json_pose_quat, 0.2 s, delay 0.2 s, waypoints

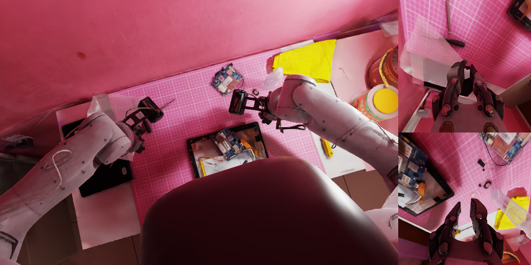R 353 -237 57, 15 9 -98, 87 -48 9, 21. L 363 150 78, 9 -15 -98, -89 -46 -1, 7. Camera 189 13 1015, 15 -4 -99, -27 -96 0
{"right": {"position": [0.353, -0.237, 0.057], "rotation": [0.001, -0.857, -0.508, -0.090], "gripper": 0.021}, "left": {"position": [0.363, 0.150, 0.078], "rotation": [0.043, 0.851, -0.517, 0.077], "gripper": 0.007}}

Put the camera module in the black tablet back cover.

{"right": {"position": [0.380, -0.220, 0.058], "rotation": [0.011, -0.820, -0.566, -0.080]}, "left": {"position": [0.354, 0.186, 0.075], "rotation": [0.045, 0.852, -0.517, 0.075], "gripper": 0.001}}
